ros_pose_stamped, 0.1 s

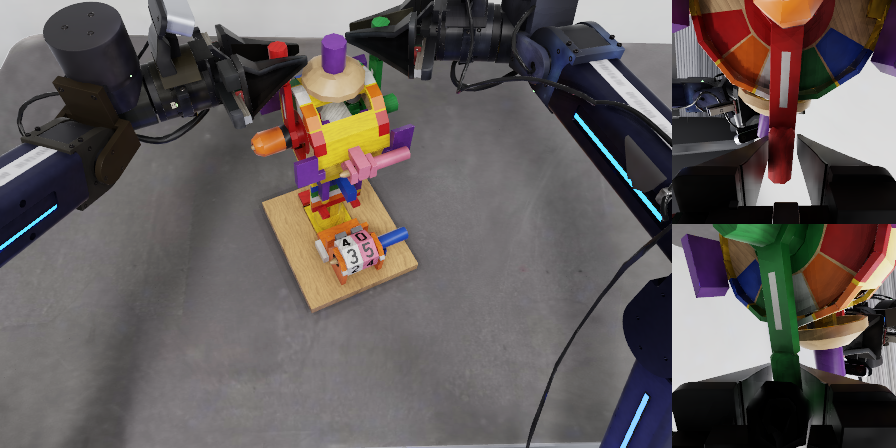R 463 -32 336, 17 97 -14, -96 20 20, 21. L 422 38 337, 40 -92 0, 90 39 -20, 22. Camera 8 -2 700, 51 -2 -86, 0 -100 2
right_pose: {position: {x: 0.4631, y: -0.0321, z: 0.3364}, orientation: {x: -0.425, y: 0.626, z: 0.470, w: 0.455}}
right_gripper: {position: 0.0209}
left_pose: {position: {x: 0.4215, y: 0.0381, z: 0.3370}, orientation: {x: 0.327, y: 0.628, z: -0.443, w: 0.549}}
left_gripper: {position: 0.0218}

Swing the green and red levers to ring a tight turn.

right_pose: {position: {x: 0.4871, y: -0.0249, z: 0.3292}, orientation: {x: -0.360, y: 0.667, z: 0.501, w: 0.417}}
right_gripper: {position: 0.0211}
left_pose: {position: {x: 0.4388, y: 0.0463, z: 0.3328}, orientation: {x: 0.264, y: 0.656, z: -0.495, w: 0.505}}
left_gripper: {position: 0.0205}
